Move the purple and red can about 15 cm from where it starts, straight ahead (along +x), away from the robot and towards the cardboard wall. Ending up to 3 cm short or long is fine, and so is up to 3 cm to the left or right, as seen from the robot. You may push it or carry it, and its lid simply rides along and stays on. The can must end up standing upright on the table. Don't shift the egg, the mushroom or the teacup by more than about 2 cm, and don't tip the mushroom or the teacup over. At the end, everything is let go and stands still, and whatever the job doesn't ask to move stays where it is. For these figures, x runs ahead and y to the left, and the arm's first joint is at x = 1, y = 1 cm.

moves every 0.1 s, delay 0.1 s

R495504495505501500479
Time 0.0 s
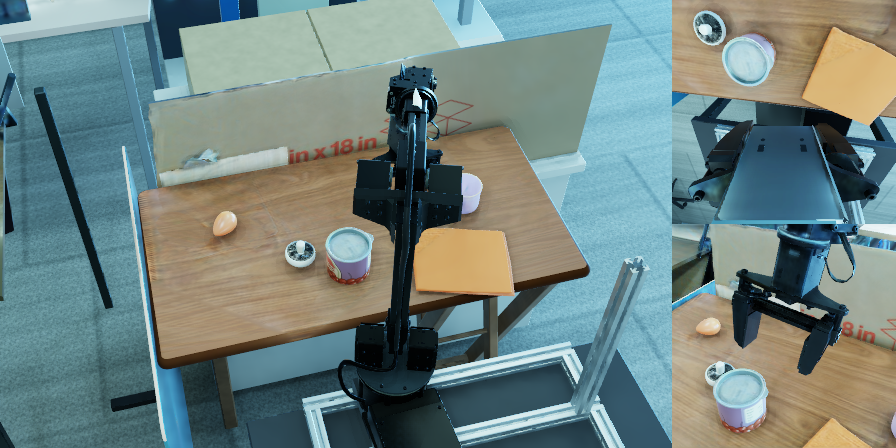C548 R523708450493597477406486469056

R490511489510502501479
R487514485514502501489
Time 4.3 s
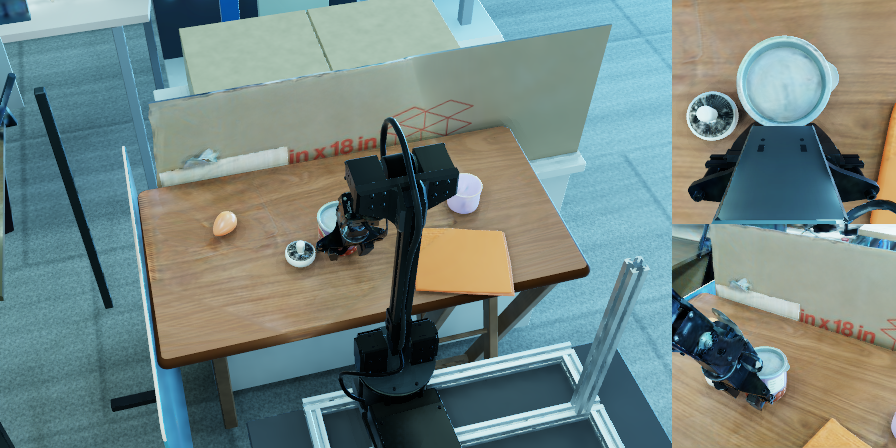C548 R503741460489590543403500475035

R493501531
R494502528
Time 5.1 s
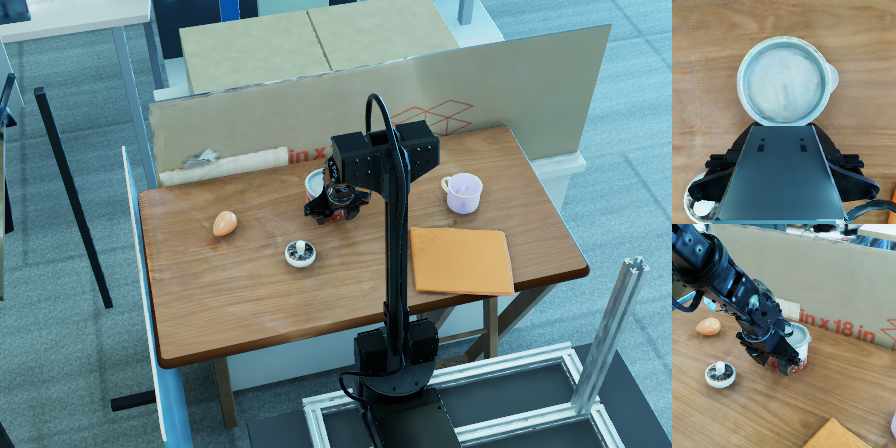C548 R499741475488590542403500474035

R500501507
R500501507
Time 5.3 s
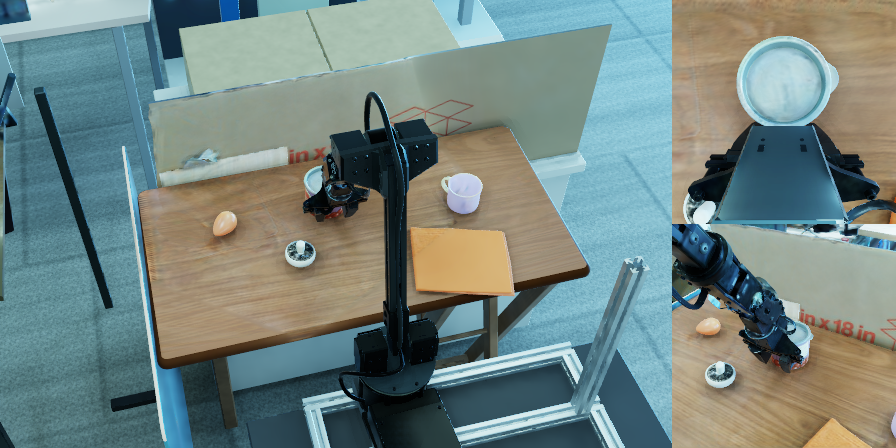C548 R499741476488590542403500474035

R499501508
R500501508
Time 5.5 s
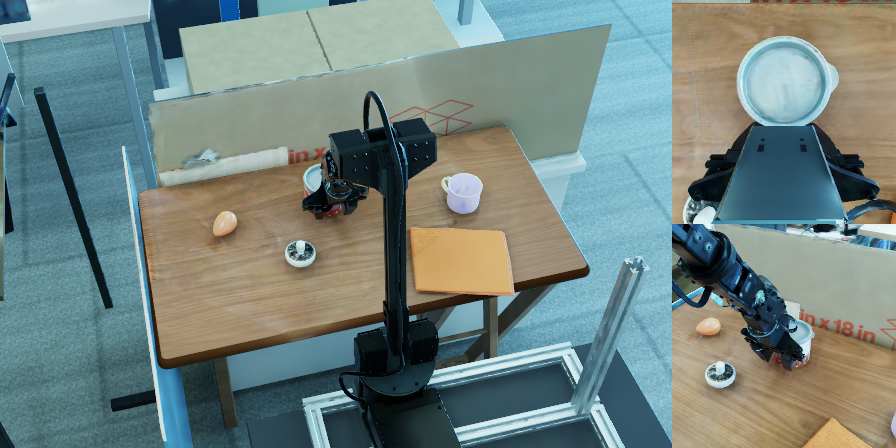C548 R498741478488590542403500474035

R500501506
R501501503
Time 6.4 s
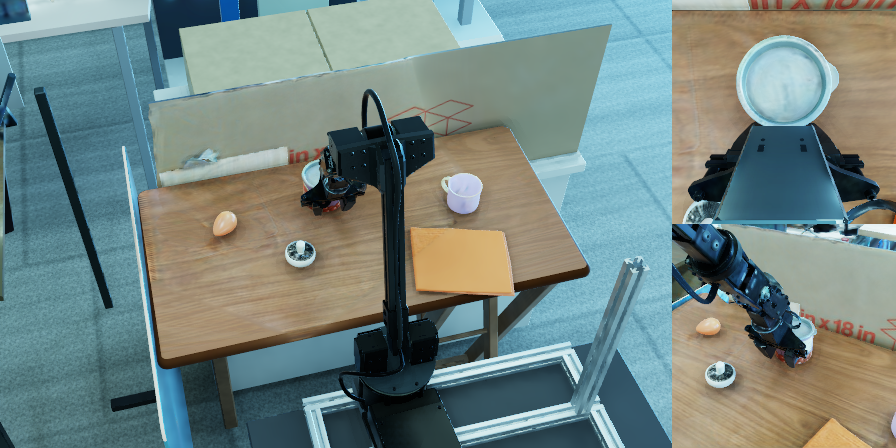C548 R498742479489590542403500474035

R505494478
R509485467500500500520
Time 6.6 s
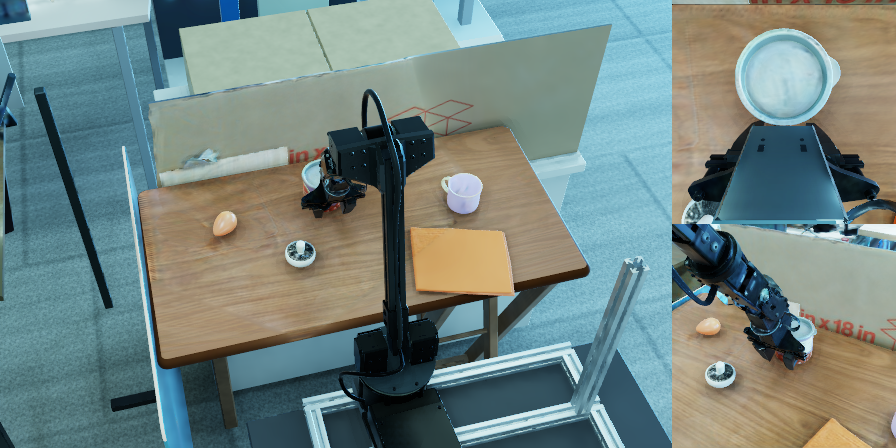C548 R499743475489591539403500474035

R510473465502500501520
R509469469502500501511
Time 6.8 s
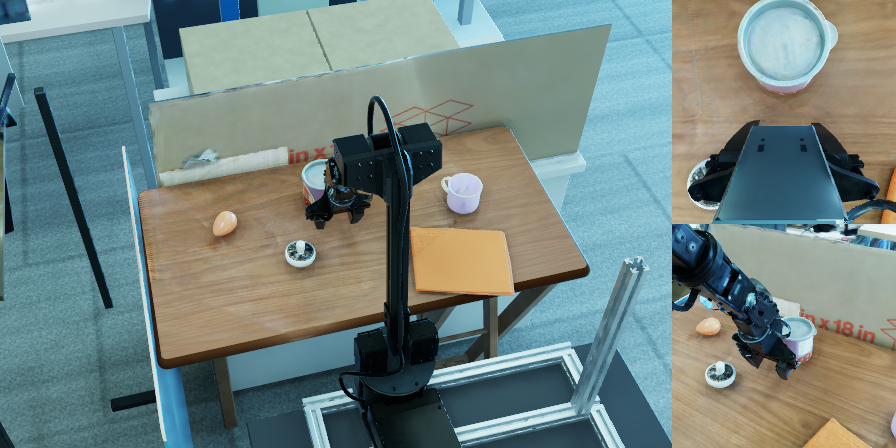C548 R501738468489591539403500475054

R507469474
R503480487
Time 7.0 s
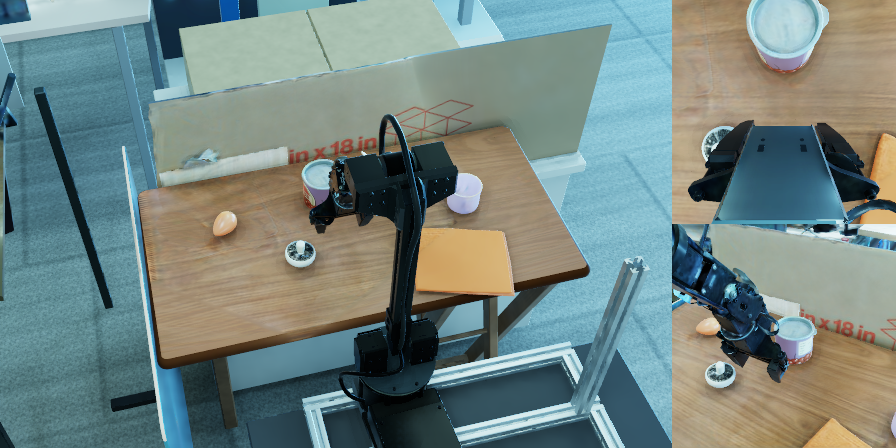C548 R502732462489591539403499474055

R501492496
R501498499
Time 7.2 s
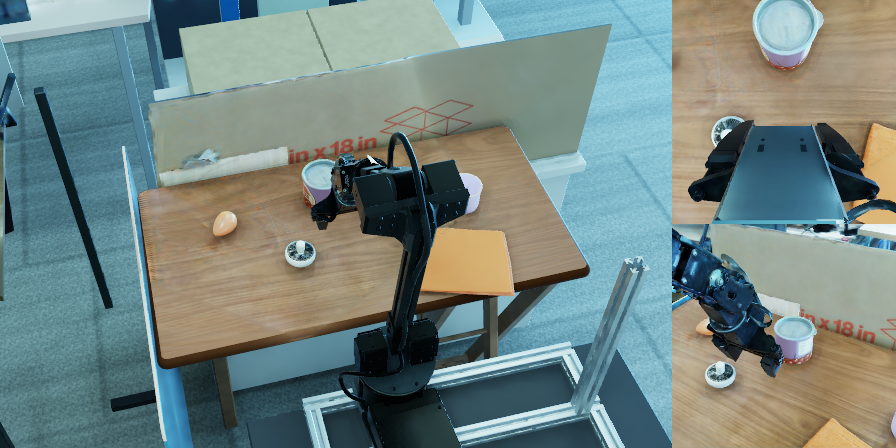C548 R502730462488590541403499474055

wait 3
R501500498
hold
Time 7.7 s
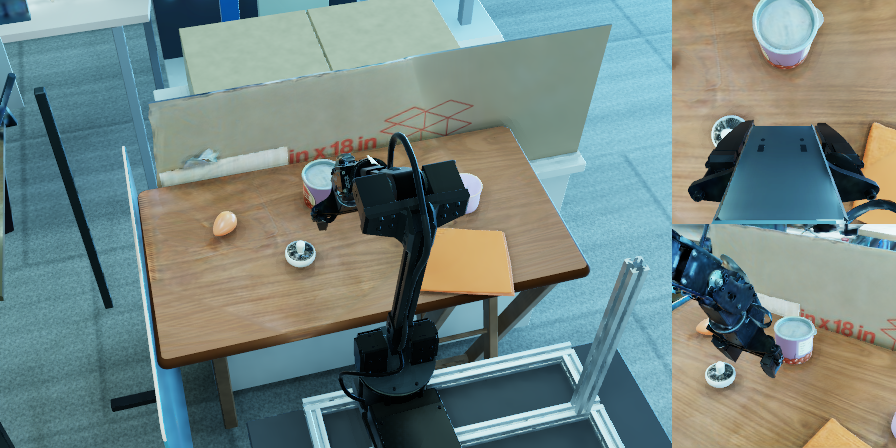C548 R502730461489591541403499474055

hold
hold
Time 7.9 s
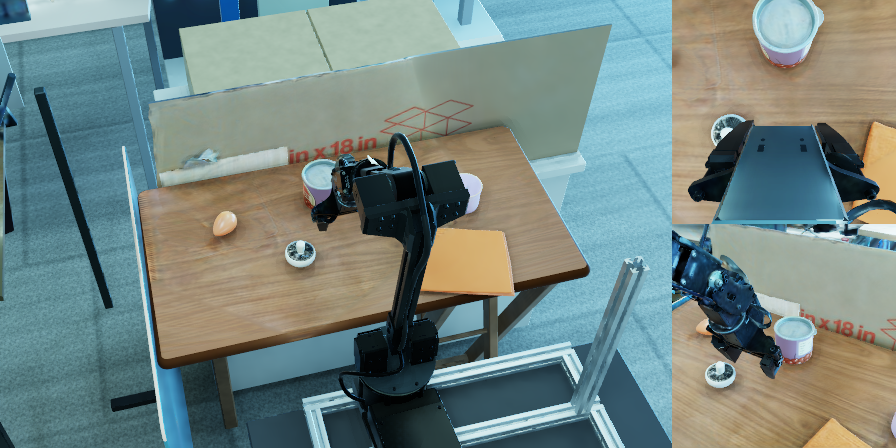C548 R502730461488591541403499474055

hold
hold
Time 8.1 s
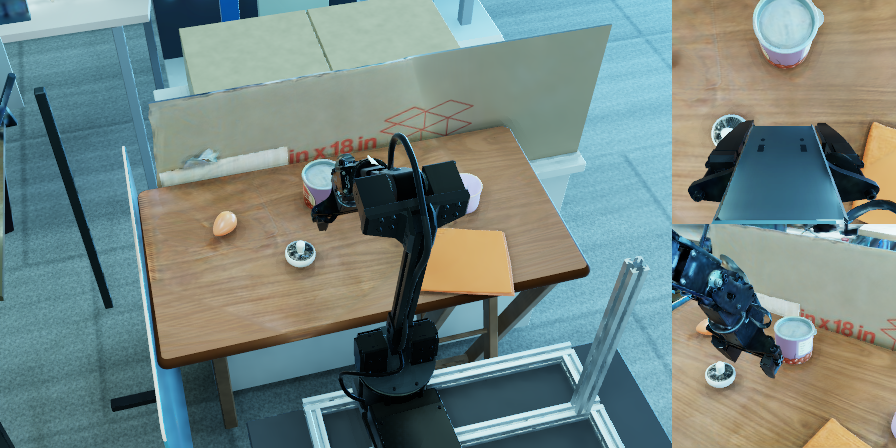C548 R502730461488590541403499474055

hold
hold
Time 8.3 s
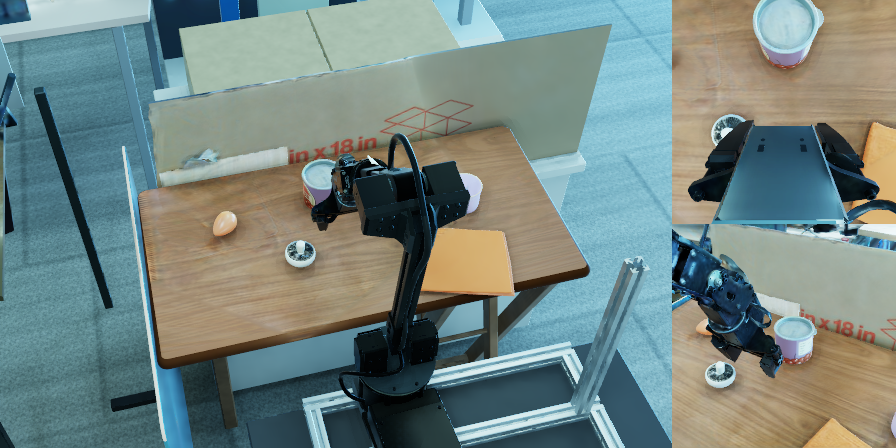C548 R502730461488590541403499474055

hold
hold
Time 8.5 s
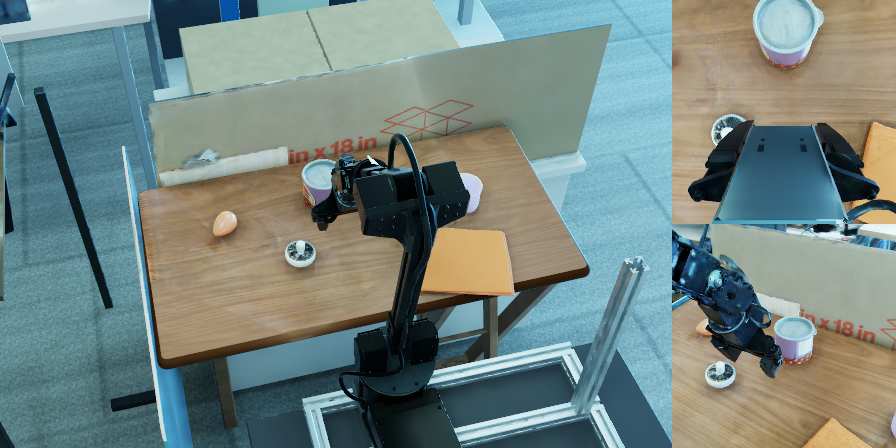C548 R502730461488591541403499474055

hold
hold
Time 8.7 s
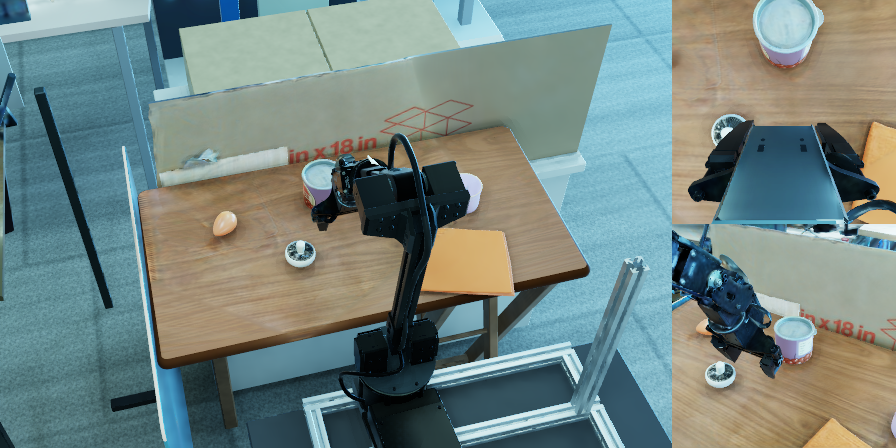C548 R502730461488591541403499474055

hold
hold
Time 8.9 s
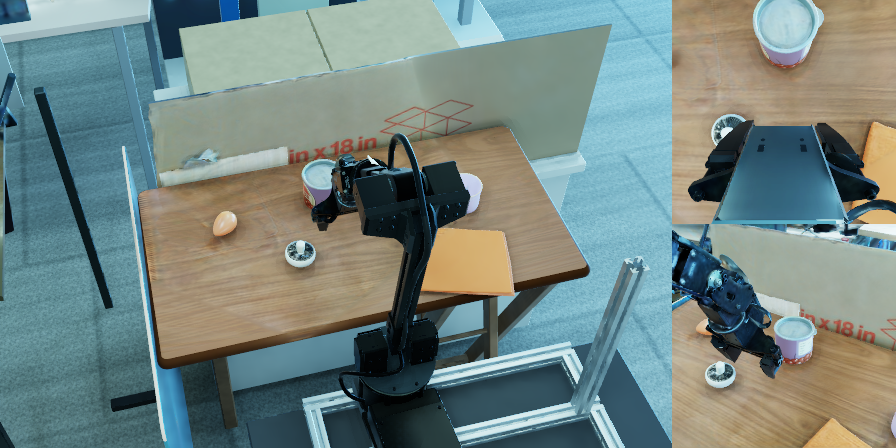C548 R502730461488591541403499474055

done
